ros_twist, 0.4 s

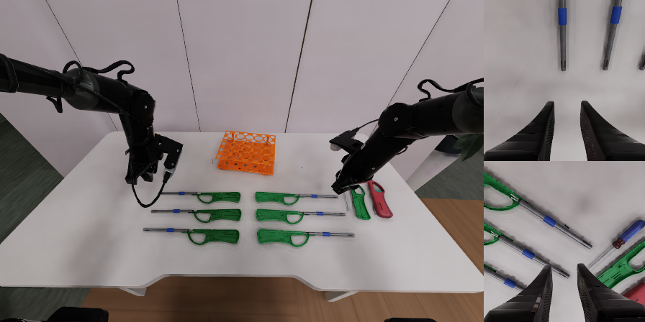R 321 -267 92, 10 8 -99, 59 -81 0, 23. L 342 263 104, 0 20 -98, -100 -1 -1, 22. Camera 22 2 479, 71 1 -70, 2 -100 1

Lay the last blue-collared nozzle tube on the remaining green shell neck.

right_twist: {linear: {x: 0.000, y: 0.000, z: 0.000}, angular: {x: 0.00, y: 0.00, z: 0.00}}
right_gripper: {position: 0.024}
left_twist: {linear: {x: 0.000, y: 0.001, z: 0.000}, angular: {x: 0.00, y: 0.00, z: 0.00}}
left_gripper: {position: 0.024}
